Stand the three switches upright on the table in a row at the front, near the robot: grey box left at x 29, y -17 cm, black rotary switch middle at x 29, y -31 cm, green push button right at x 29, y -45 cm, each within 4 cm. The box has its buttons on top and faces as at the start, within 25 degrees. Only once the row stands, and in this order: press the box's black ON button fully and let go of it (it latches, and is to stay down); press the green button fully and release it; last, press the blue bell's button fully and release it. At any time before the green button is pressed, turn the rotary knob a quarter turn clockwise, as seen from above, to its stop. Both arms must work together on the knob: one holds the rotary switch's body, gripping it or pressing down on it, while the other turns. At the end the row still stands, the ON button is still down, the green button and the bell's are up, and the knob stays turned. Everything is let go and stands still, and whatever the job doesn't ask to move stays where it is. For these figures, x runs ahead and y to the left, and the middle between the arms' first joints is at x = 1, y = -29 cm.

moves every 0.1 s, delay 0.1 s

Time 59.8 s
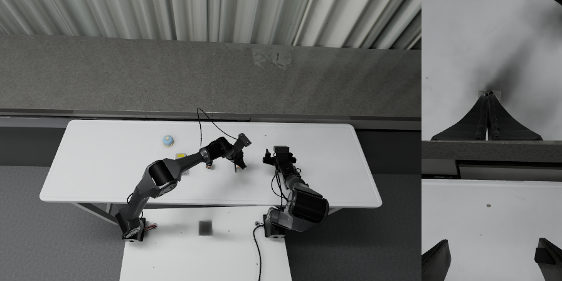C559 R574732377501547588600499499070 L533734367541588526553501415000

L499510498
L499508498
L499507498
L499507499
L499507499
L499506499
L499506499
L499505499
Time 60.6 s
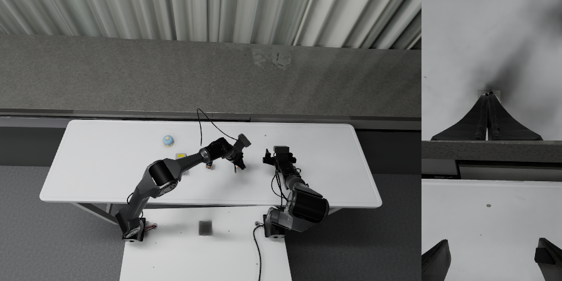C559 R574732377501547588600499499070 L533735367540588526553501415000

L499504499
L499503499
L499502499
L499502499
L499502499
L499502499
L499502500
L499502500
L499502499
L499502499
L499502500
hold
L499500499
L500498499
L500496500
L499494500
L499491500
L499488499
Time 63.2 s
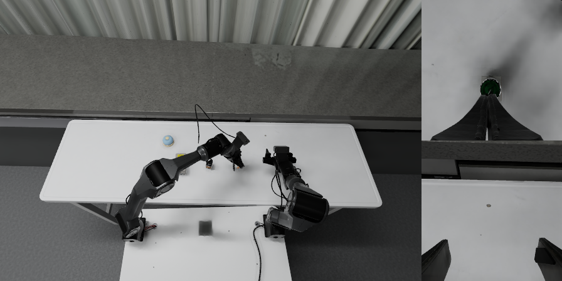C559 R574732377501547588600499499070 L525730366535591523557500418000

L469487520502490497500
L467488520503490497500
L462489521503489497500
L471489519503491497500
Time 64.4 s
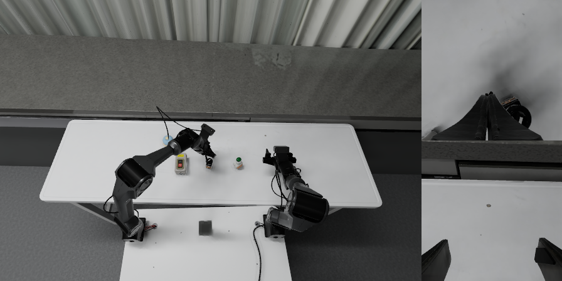C559 R574732377501547588600499499070 L490732378524592530578500438000

L470495517501491499500
L467496518501490499500
L461497519501489499500
L469497516502492499500
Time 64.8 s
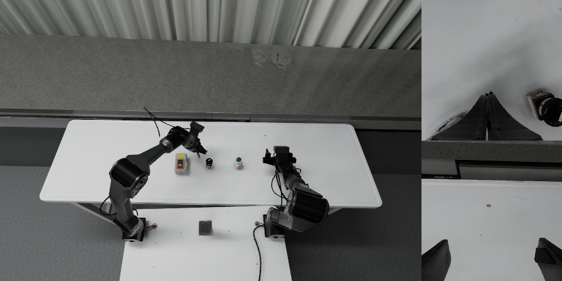C559 R574732377501547588600499499070 L479734382520593531584499447000

L469497516502492499500
L466498517501491500500
L460499519501490500500
L468498516501492500500
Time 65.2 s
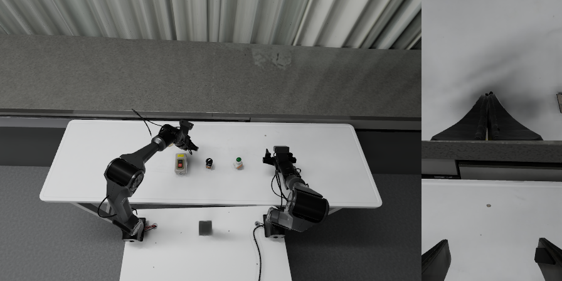C559 R574732377501547588600499499070 L468735386517593532589500455000

L468498515501492500500
L466498517501491500500
L461500518501490500500
L468499515501492500500
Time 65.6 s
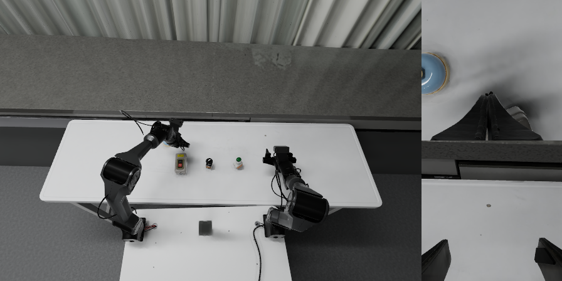C559 R574732377501547588600499499070 L457736390513594533593500464000

L472500513501493500500
L476501512501494500500
L477502511500494501500
L480502510500495501500
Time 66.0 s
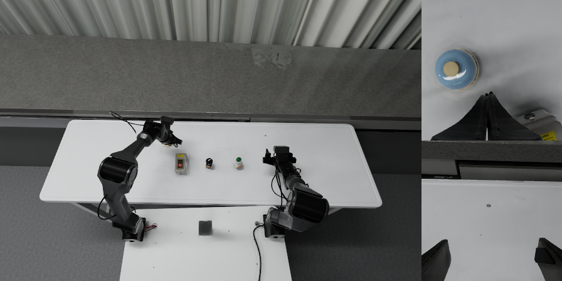C559 R574732377501547588600499499070 L449736392510594534596500470000

L483502509500496501500
L485501509500497501500
L487501508500497501500
L488500508
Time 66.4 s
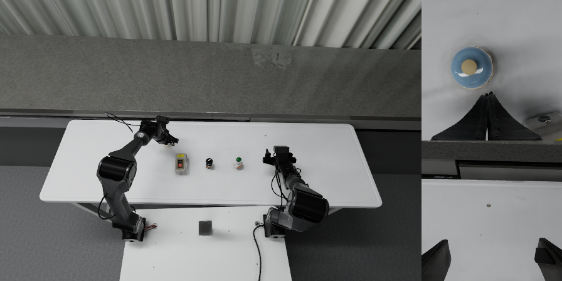C559 R574732377501547588600499499070 L444737393509594533597500474000

L488499509501497500500
L488499509
L491499508
L494499507
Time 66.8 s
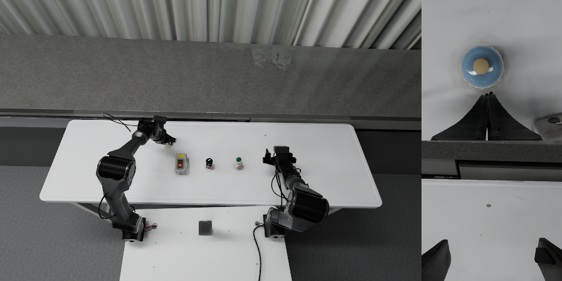C559 R574732377501547588600499499070 L441738394508594533597500476000

L497498507
L497498507
L497498506
L497498506
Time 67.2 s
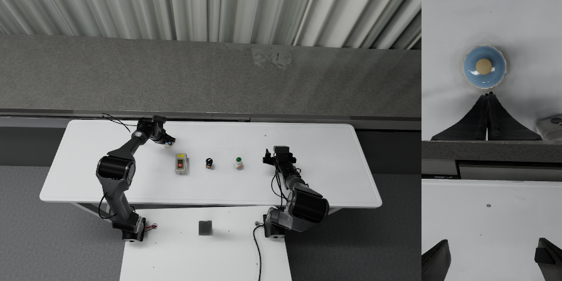C559 R574732377501547588600499499070 L441738394508594533597500476000

L498498506
L499498504
L500499502
hold
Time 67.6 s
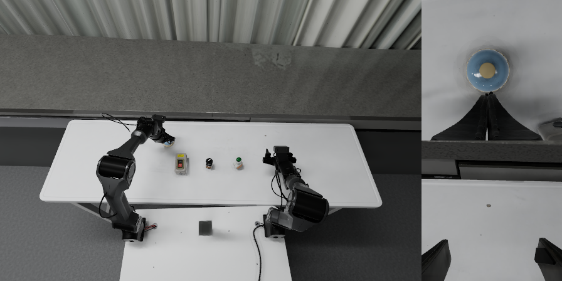C559 R574732377501547588600499499070 L441738395508594534597500476000

hold
L502506512
L504512522500499500500
L504514523
L504514518
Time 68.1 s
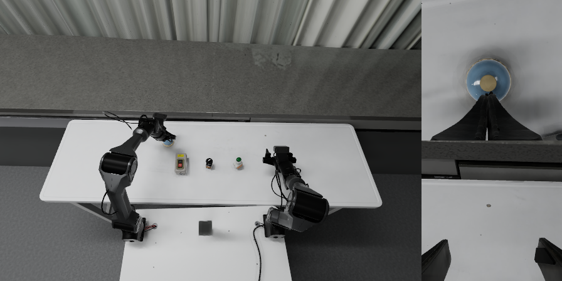C559 R574732377501547588600499499070 L441741401508594534597501476000

L503510510
L502508504
L501506501
L501505500
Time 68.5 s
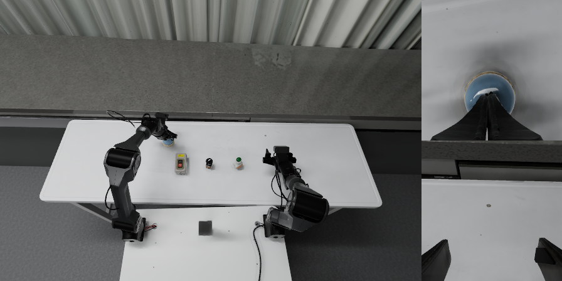C559 R574732377501547588600499499070 L442745404508594534597501477000

L501506498
L501508495
L500508494
L501507494
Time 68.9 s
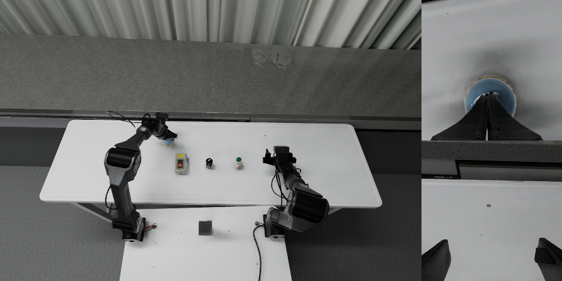C559 R574732377501547588600499499070 L442745405508593536597501477000

L501505493
L501505493
L501505493
L501505493
L501504494
L501504494
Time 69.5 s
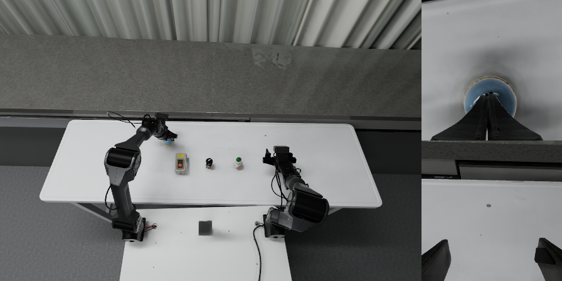C559 R574732377501547588600499499070 L442746405508593536597501478000

L500501495
L500498497
L500494497
L500490497
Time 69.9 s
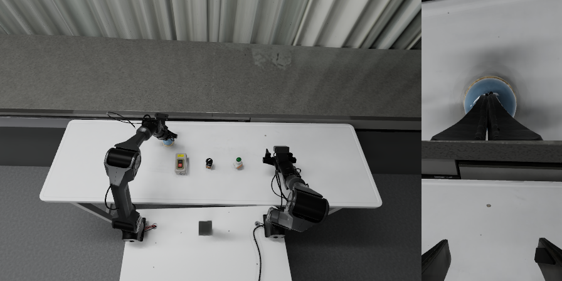C559 R574732377501547588600499499070 L442746404508593536598500478000

L500485497
L500479499
L500474501
L501471503
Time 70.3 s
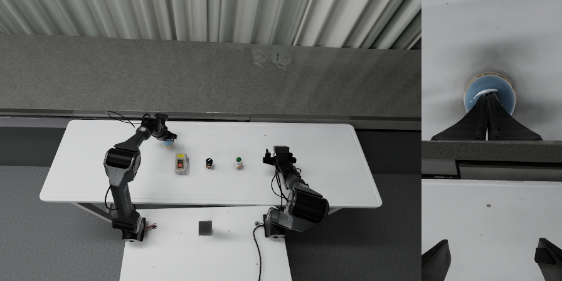C559 R574732377501547588600499499070 L442744402507595532598500478000

L501475505
L501479506503501500500
L501483507503501500500
L501484507503501500500
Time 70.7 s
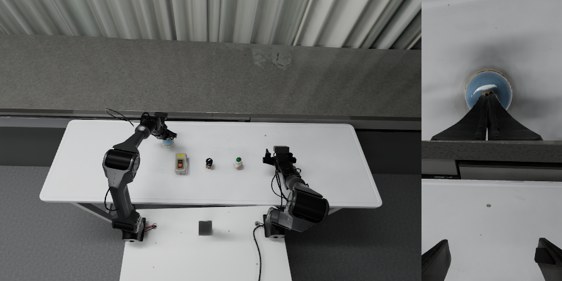C559 R574732377501547588600499499070 L442741402507595531598500478000

L501485507504501500500
L501486506504501500500
L500488505503501500500
L500492504
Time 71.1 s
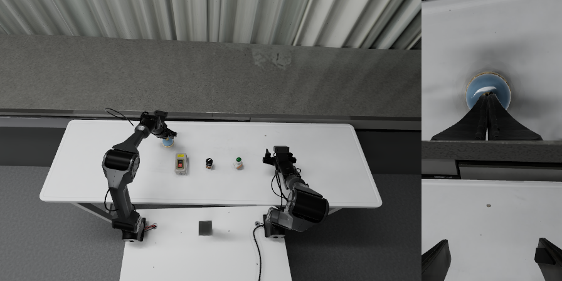C559 R574732377501547588600499499070 L442739403508594533598500478000

L500496502
hold
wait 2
L497492490500500501540
L495484480500500501540
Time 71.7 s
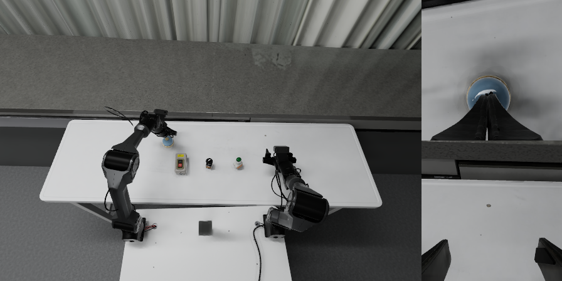C559 R574732377501547588600499499070 L442737403508594534597500477012

L494480472500499500540
L493480469499499500538
L492482468498499500524
L492483468498499500509
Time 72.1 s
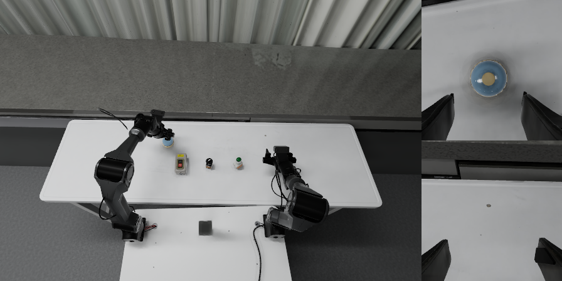C559 R574732377501547588600499499070 L441727394508593536597501476069

L493492478
L495501488497499500500
L496507495497499500500
L497509497497499500500
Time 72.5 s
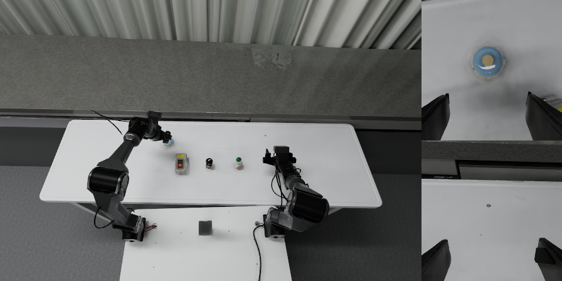C559 R574732377501547588600499499070 L439723389508593536597501476069

L498509498
L498509498
L498507499
L499506499
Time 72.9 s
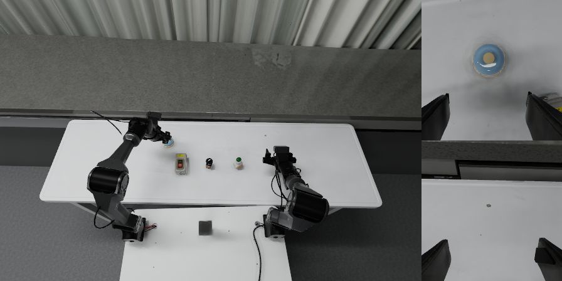C559 R574732377501547588600499499070 L439724389507593535597501477069

L500505500
L500504500
L501503500
hold
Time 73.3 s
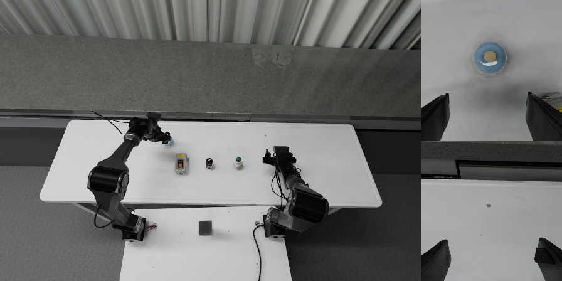C559 R574732377501547588600499499070 L439725389507594534597501477069

hold
hold
hold
hold
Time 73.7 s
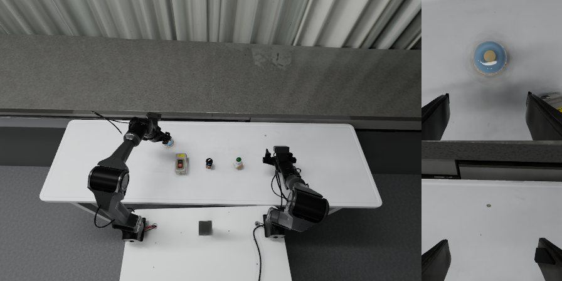C559 R574732377501547588600499499070 L439725389507594534597501477069

hold
hold
hold
hold
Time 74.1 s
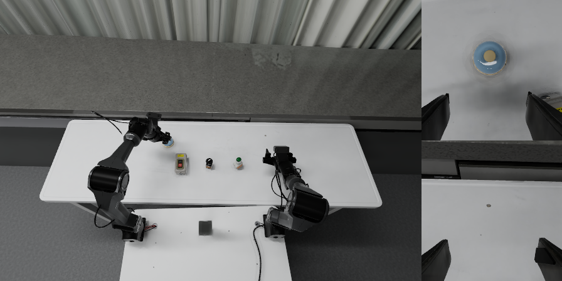C559 R574732377501547588600499499070 L439725389507594534597501477069

hold
hold
hold
hold
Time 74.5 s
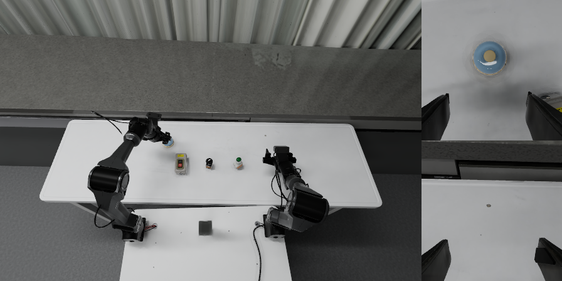C559 R574732377501547588600499499070 L439725389507594534597501477069

done
